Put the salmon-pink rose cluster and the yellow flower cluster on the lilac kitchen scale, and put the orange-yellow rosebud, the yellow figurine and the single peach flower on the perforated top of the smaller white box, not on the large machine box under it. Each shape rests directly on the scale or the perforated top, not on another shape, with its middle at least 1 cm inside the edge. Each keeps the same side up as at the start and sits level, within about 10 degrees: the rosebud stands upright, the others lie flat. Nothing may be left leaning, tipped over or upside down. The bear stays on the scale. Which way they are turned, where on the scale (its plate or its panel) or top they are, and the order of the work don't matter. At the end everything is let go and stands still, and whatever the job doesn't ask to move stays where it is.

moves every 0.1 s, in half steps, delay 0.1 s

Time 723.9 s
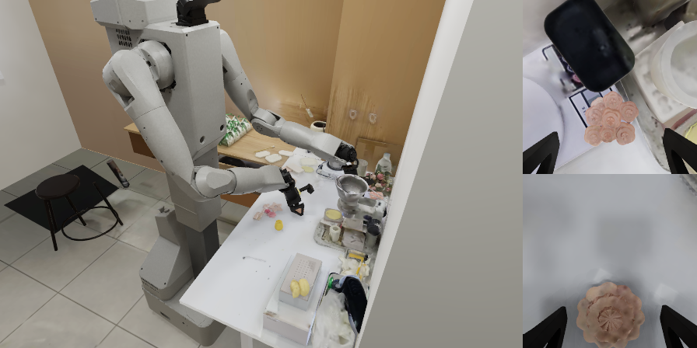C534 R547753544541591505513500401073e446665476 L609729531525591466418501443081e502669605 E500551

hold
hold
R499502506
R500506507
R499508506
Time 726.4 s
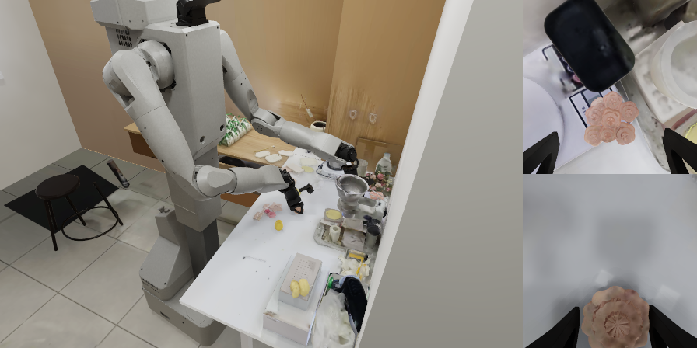C534 R548754546542591506514501401051e447665478 L609729531525591466418501443081e502669605 E500551

R500500500500500500495
R500500500500500500495
R500500500500500500495
R500500500500500500495
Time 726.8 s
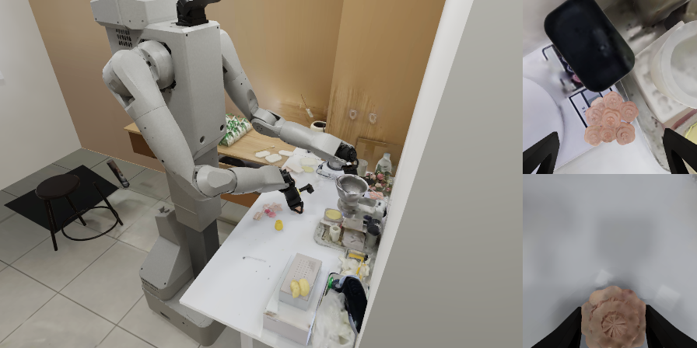C534 R548754546542591506514501401047e447665478 L609729531525591466418501443081e502669605 E500551

R500500500500500500508
hold
hold
hold
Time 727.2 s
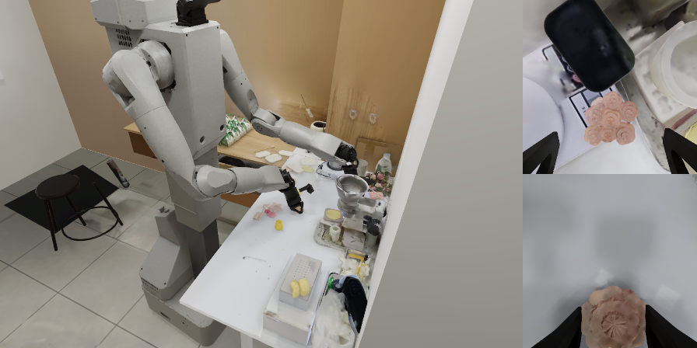C534 R548754546542591506514501401047e447665478 L609729531525591466418501443081e502669605 E500551

R500492500
R500486500
R501490497
R500494500
R503496501
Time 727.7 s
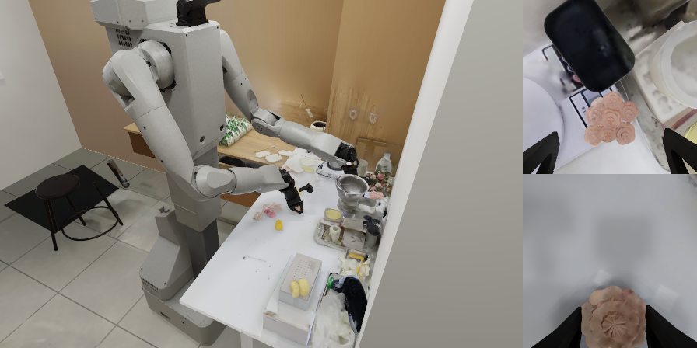C534 R547754545542590506514500401047e446665477 L609729531525591466418501443081e502669605 E500551

R503496501
R501496502
R501496502
R501496502
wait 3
R500480500
R500462500
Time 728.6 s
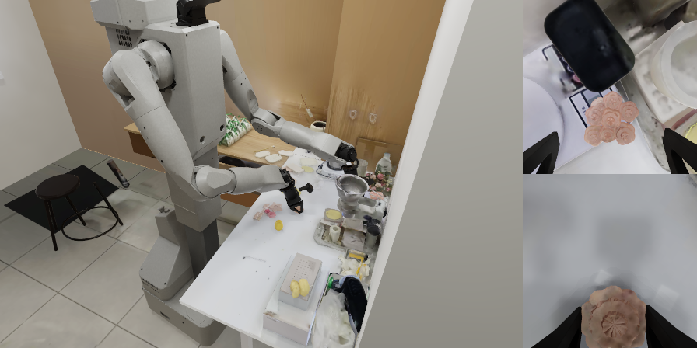C534 R547753545542591506514500401047e446665477 L609729531525591466418501443081e502669605 E500551

R501438502
R503424501
R504448500
R506482498
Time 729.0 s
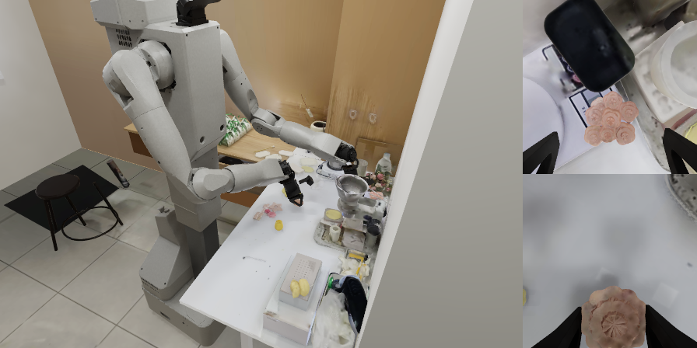C534 R547741546542591506514501401047e445665473 L609729531525591466418501443081e502669605 E500551

R499502498
R497504499
R497504502
R498504501
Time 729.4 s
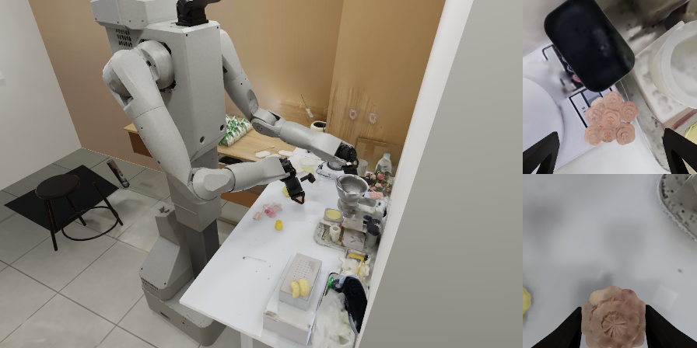C534 R548739545542590506514500401047e446664472 L609729531525591466418501443081e502669605 E500551

hold
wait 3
R497486473 L483500514498500501509
R499474446 L465500527498500501509
R498480449 L467506526501500502505
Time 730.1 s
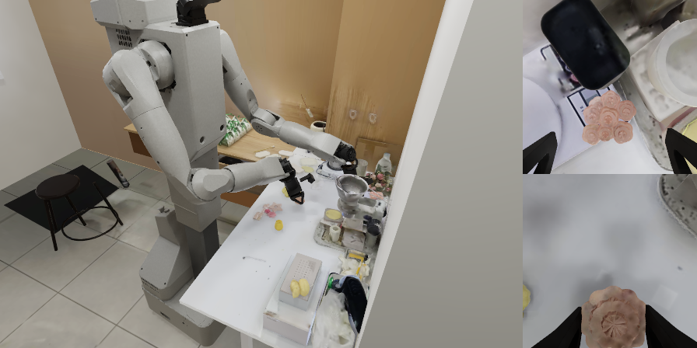C534 R547739544542591507514501401047e445664471 L607728531525590465418501443086e501670606 E500551

R506478439497500499500 L466510532
R504470436498496501500e502470437 L461504532
R502460432e503464427 L456498535
R512468445 L472500527
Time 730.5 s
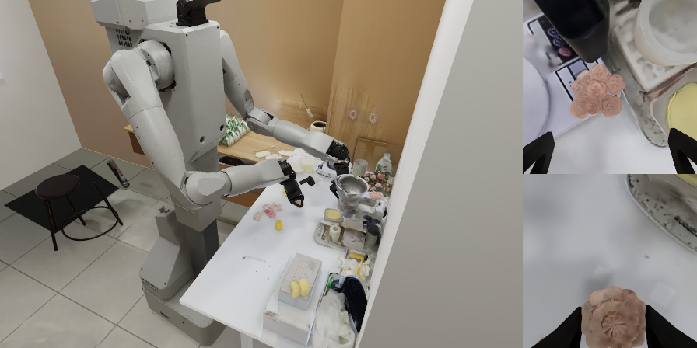C534 R545735534540591507515501401047e443662461 L600728536524590465418500443089e494671612 E500551

R509472440 L466508529501502502500
R501470442499498498500 L459504533
R496466438e496458431 L452500536e449508535
R499478446e507460444 L466504529e461508520
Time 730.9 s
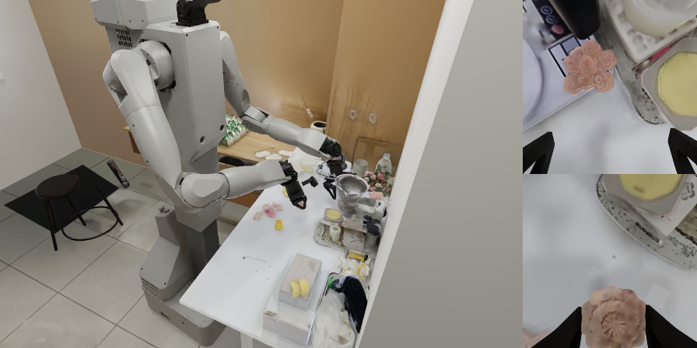C534 R545729524541591507517501401047e442657452 L593728542524590464417500444089e488672619 E500551

R516466435498498497500 L462508526
R515458434 L452506526
R503458431 L448500531499502498500
R502476447 L465504527
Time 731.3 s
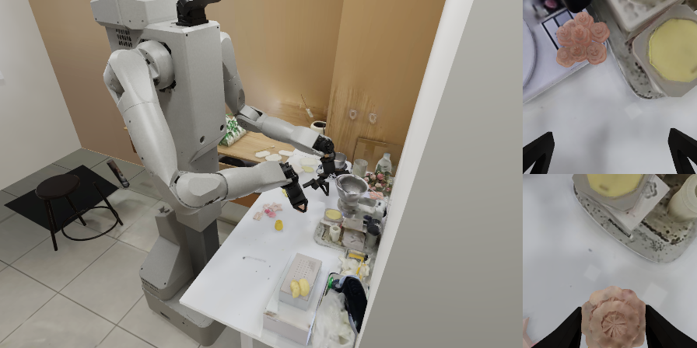C534 R546724513541591508518501402047e442650442 L586728548524590465417500444089e481673624 E500551

R502478444500498500500e500460455 L461508528
R502468444e500452448 L458502531
R507454429 L453496535500502500500
R516462435 L471500528
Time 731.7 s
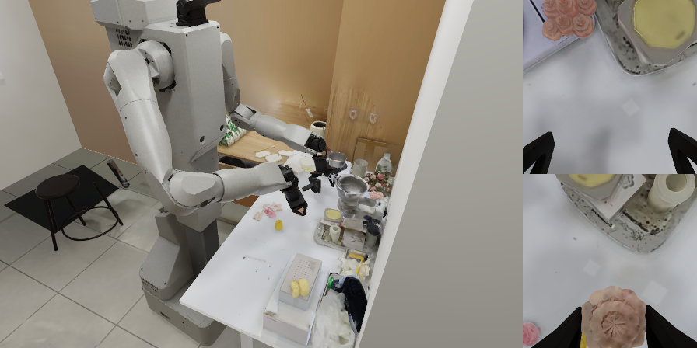C534 R544720504540591510520502402047e440644433 L578729553524590464417500445089e473673630 E500551

R506472442497498499500 L466506529e462500515
R498470444 L460500530e451500517
R497464436 L454496536
R502472444e493460464 L461504520
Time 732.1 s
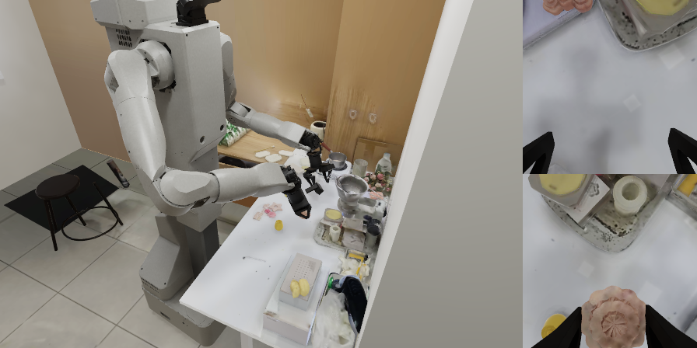C534 R545715493540591510521502402047e438638426 L572728560525590465417501445089e466672635 E500551

R506472439498498497500e493456464 L457510523501502502500
R507468436 L456504528
R507462426 L449498532
R506474442 L465502527e459496510
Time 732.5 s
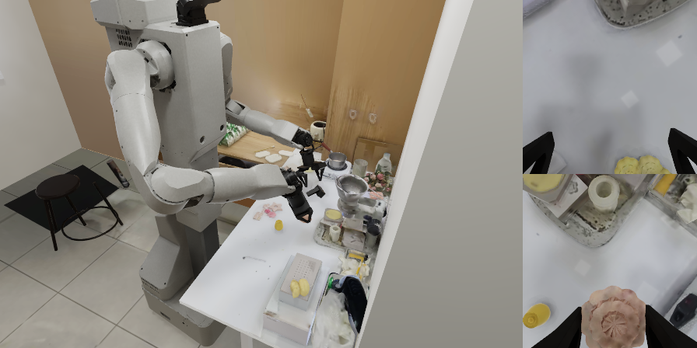C534 R545710482540591511522502403047e435631420 L564728565524591465416501446089e458670640 E500551

R503476441497498499500 L461508525499502503500e455496507
R502478440 L455506526
R500474426 L449502532
R503478438 L463504528
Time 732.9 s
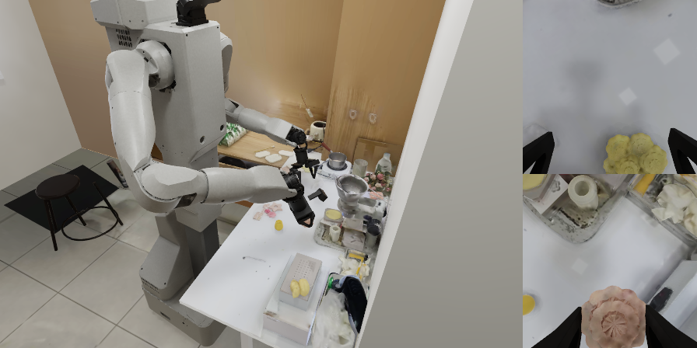C534 R545707472540591512524502403047e432626415 L557728570523590464415500447089e450669643 E500551

R503484434496500498500 L461510525
R500488433 L459508529
R499488425500498500500 L452508533499502498500
R503486438 L462510526
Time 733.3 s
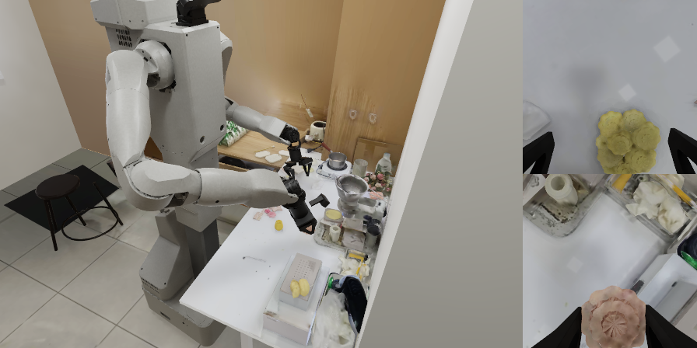C534 R544705460540591512526502403047e429621411 L550729576523590464415501447089e442666646 E500551

R506488432 L460518523e456494498
R504494431499498498500 L461520525e451494494
R504494429 L461522528
R504494440e484498494 L465518520
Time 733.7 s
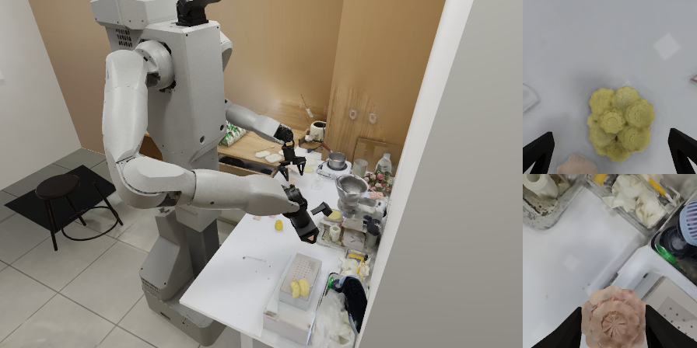C534 R544704448539591513527502404047e426617408 L543732581523590464415501448089e434664648 E500551

R504500447e485506498 L476524518
R501510464 L488526510
R491524475 L493526507
R497518476 L490524506
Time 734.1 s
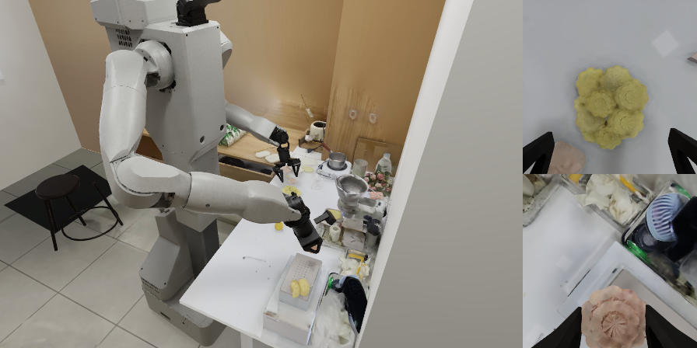C534 R545704438540591511526500403047e424616407 L538737584522591464415500448089e429662648 E500551

R504508476 L492520505
R504502481e495510503 L495516503e490508485
R502500489e493514504 L497510502e491508482
R499508498 L497512499
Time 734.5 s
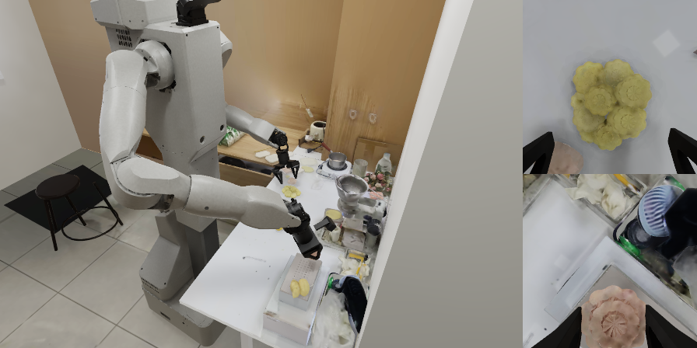C534 R545706434541590511526500403047e424617408 L536740585523591464415500448089e428663647 E500551

R493520500 L500512500
R496520500 L502516503
R500516500 L502516499
R504506502 L503510501
